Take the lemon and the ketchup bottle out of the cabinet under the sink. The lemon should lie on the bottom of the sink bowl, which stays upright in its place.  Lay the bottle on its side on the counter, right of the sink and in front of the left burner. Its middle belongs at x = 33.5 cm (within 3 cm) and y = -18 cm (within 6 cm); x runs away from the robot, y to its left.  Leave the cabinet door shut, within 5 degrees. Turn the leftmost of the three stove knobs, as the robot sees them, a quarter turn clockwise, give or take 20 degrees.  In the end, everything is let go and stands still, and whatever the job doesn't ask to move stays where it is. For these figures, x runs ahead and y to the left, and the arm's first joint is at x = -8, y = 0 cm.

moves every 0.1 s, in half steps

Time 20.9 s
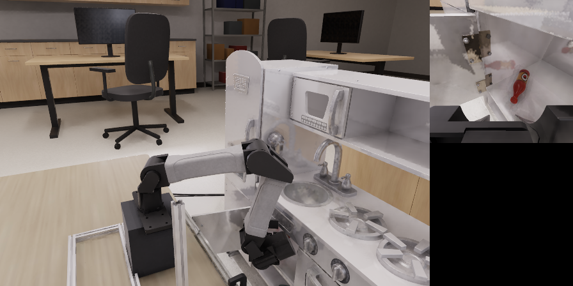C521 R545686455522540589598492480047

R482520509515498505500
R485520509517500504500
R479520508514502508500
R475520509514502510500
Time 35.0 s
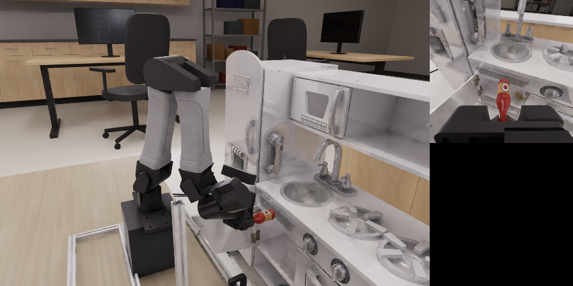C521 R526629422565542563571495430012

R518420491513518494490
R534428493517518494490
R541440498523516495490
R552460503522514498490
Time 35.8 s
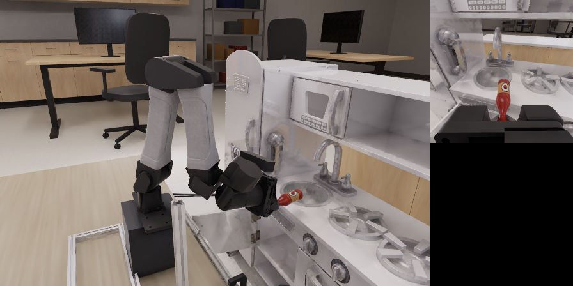C521 R544616421576524561563499422012

R572514498518498503490
R567518494517492501490
R556516496515488498490
R539510502512486497490
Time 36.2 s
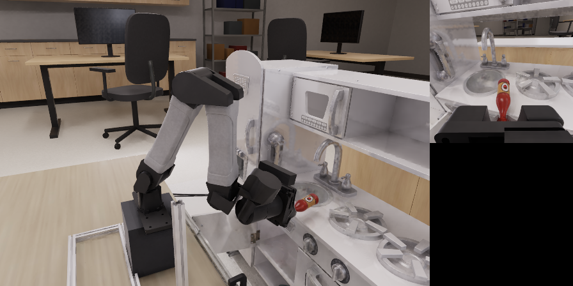C521 R554620419574519564565504424012

R527510502511486498490
R522510498510488496490
R521512496507488496490
R518512498506490499490
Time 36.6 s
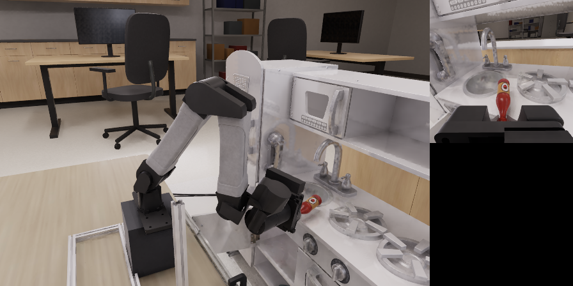C521 R557622420570515570569507428012

R514506496503492498490
R511506495
R508510495
R508516495
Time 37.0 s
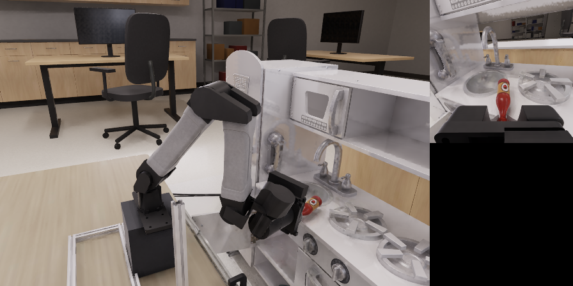C521 R558624420568514572571508430012

R508514495
R508508495
R508502495
R507500493
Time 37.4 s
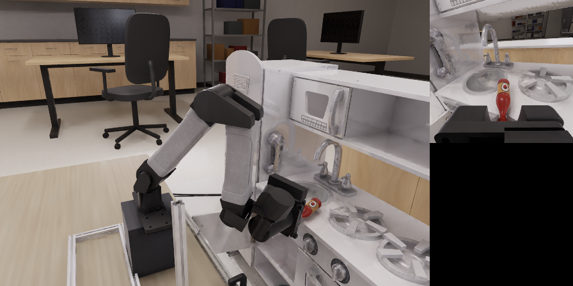C521 R558625421568514572572508431012

R507500493
R507500493
R508500495
R508500495
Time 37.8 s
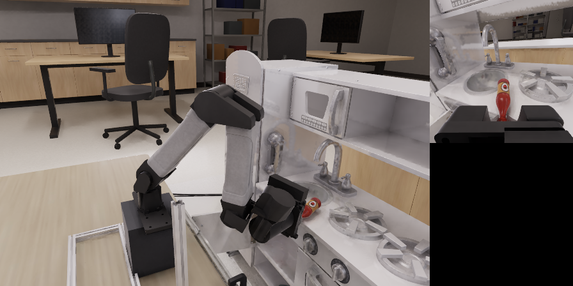C521 R558625421567513573572508431012

R508500495
R508500495
R508500495
R507500496
R507500496
R507500496499502498526
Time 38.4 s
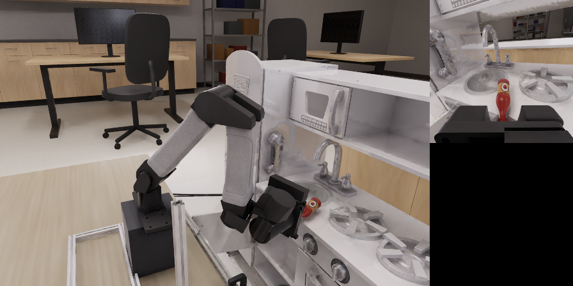C521 R558625421567513573573509432013

R507500496499502498526
R507500496499504498523
R518502484492512495500
R521502480491514496500
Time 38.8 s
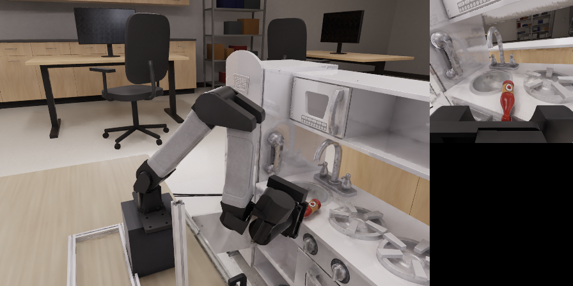C521 R556625422564511576575512435036

R521502480491514496500
R522502482491514496500
R513504475486518497500
R505504471481522495500
R495508465475528497500
R485506465470530497500
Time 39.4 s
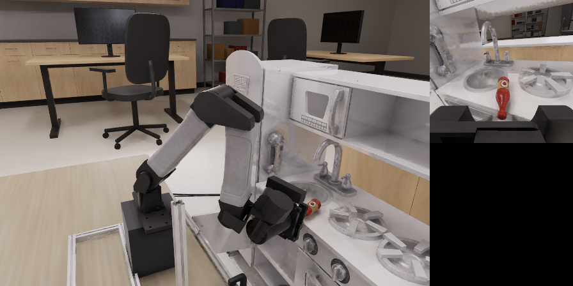C521 R556627419570516570570508429037

R468502468467524497500
R462500469466520495500
R459508471461514494500
R457518477459510495500
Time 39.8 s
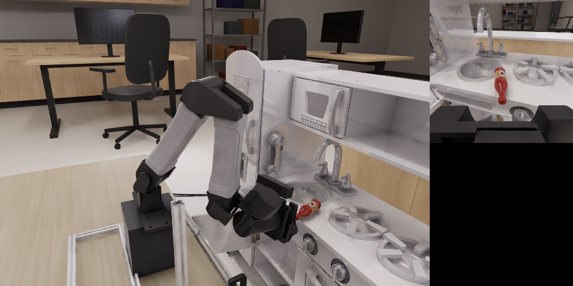C521 R551630415576527560563497422037

R462526488455504492500
R466532495453500492500
R473540505451494490505
R475546516451488490505
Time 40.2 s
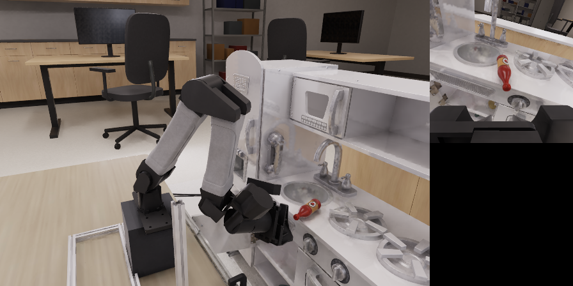C521 R549634413578535552561476424041

R475560525454484493500
R470570528455482500500
R475570527455482500500
R481566526453480496500
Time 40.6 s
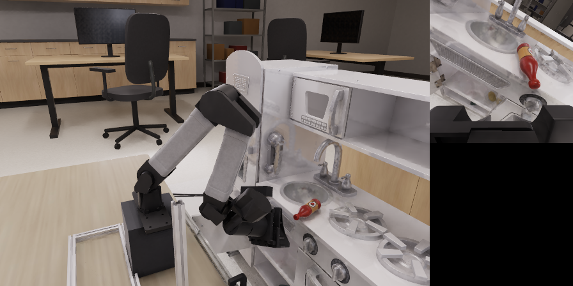C521 R548643416575543550566461435042

R485568526455480495500
R493568523455478495500
R498566520454478493500
R500562519453478492500
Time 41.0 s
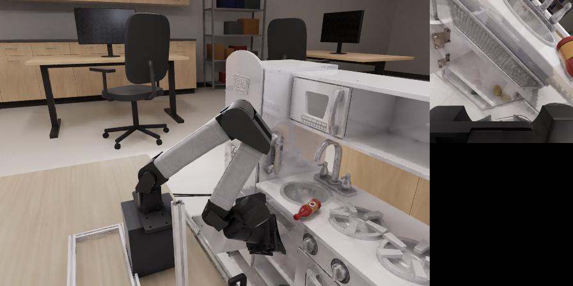C521 R547656421570553547571446456042

R497566521454478491505
R495570522455478492505
R499576524456480494500
R504574526457482491500
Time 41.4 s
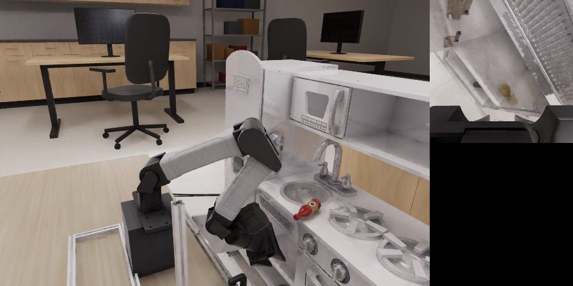C521 R549669425568560543572435477047

R503552517467488492500
R505546511474492495500
R511538510479496497500
R514538515482496497500
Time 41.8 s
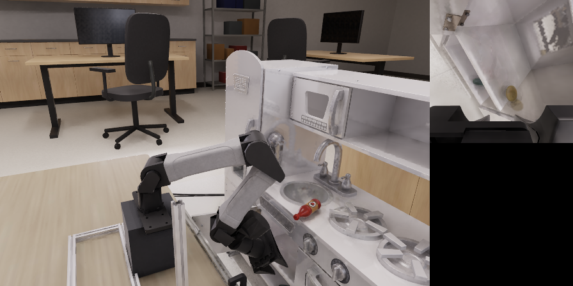C521 R552677428569562538570429488047

R505532516485496498500
R496524509488496500500
R495518508491498501500
R501512509493496500500
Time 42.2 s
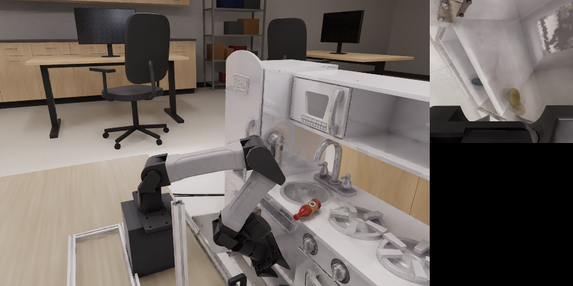C521 R555681429570562535568428492047

R504510514496496500500
R501510513496496500500
R497512514
R494516513498496504500
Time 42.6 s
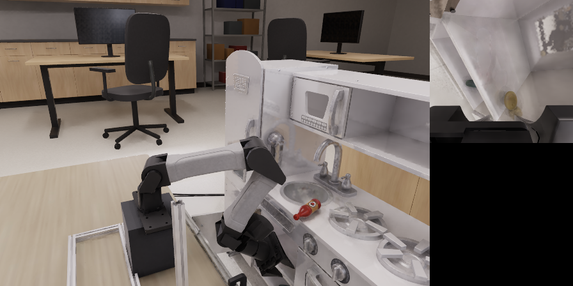C521 R558681430572560535566425493047

R491514512
R486512508498496504500
R482510509499496506500
R479510508499496506500
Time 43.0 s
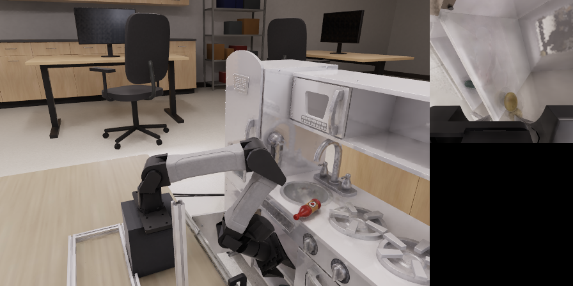C521 R559682430572560535566425494047

R482508509499496506500
R484508508499496506500
R484506508499496506500
R485506502
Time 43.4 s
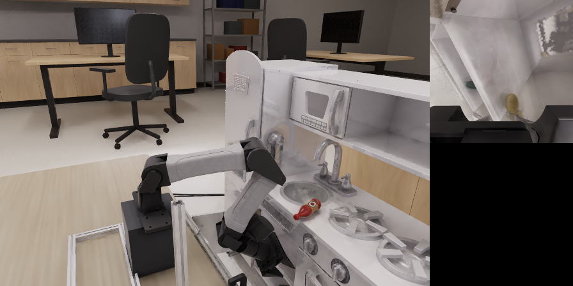C521 R558682431571561535566425495047

R487504501
R493502500
hold
hold
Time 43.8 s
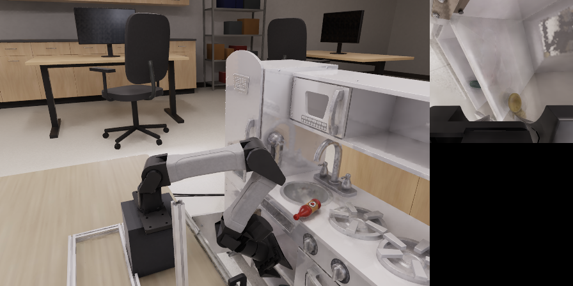C521 R557683431570562535568426495047

hold
R518500506501500494500
R533502508502502492500
R548504513503502489500
R550504512503504489500
R536506508502504492500
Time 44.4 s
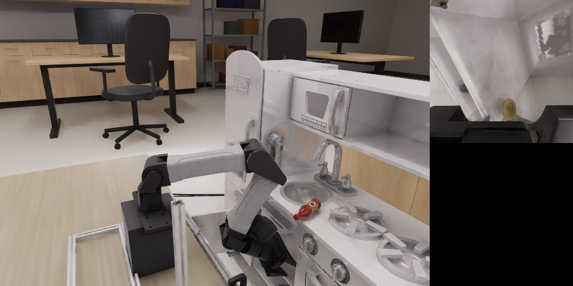C521 R563683433573558536563423496047

R528508504502506496500
R523508502502506499500
R525506503502506496500
R523502502502504496500
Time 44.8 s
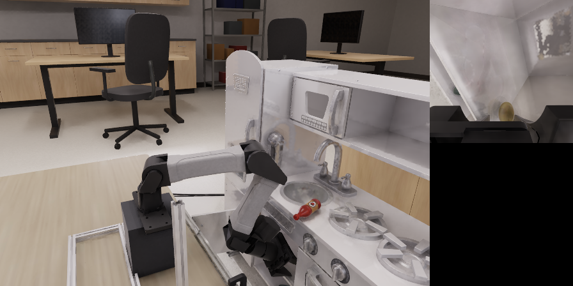C521 R566684434574557535562422496047

R522506501
R522506501501504497500
R524504501
R520504502
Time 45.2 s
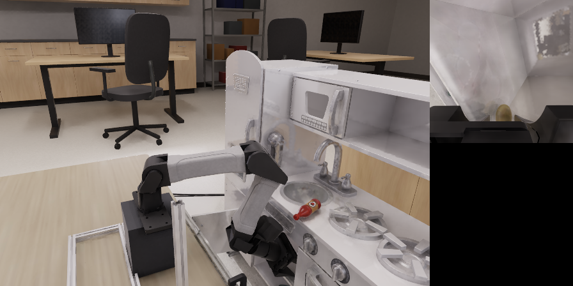C521 R569684434575556535561421496047

R513506502
R510506501
R507506500
R507504500
R507504500
